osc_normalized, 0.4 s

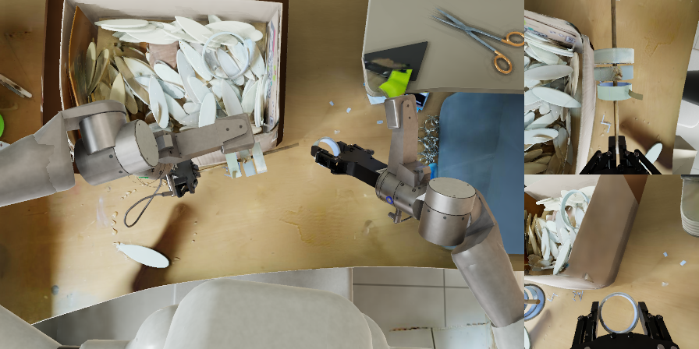R 353 -112 100, 49 60 -64, 29 -80 -52, 51. L 292 118 168, 7 -25 -96, -96 -29 0, 4. Camera 106 1 1105, 19 1 -98, 3 -100 0

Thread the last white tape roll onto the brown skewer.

[-0.106, 0.036, 0.232, 0.605, 0.198, -0.018, 0.20, 0.000, 0.000, 0.000, 0.000, 0.000, 0.000, 1.00]
